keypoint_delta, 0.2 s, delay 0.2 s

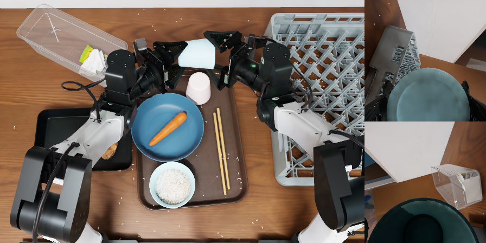R 58 684 424, -78 19 60, 1 96 -28, 97. L -7 679 409, 75 19 63, 0 -96 28, 61. Camera 889, -1 94 33, 100 1 0

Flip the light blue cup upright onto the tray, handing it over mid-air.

R500500500500559483500441517 L500500500500539488500461511
